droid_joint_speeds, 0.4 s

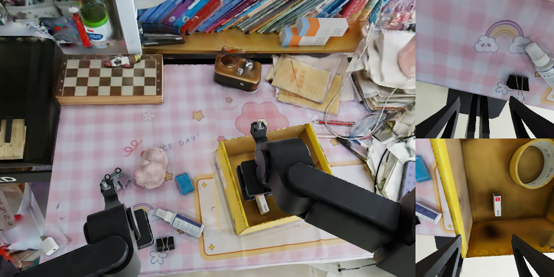R joints -72 31 89 -87 -83 -50 78, 490 -166 151, 0 -3 -100, 12 -99 3, 63. L joints 54 -23 -79 97 74 87 -74, 409 114 88, 0 -1 -100, 29 -96 0, 60. Camera 319 10 772, 42 -10 -90, -7 -99 8

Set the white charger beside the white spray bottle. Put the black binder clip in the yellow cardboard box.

[-0.01, -0.52, 0.11, -0.15, -0.21, -0.75, -0.18, 0.35, -0.07, -0.41, 0.21, 0.08, 0.13, 0.01, 0.13, 0.39]
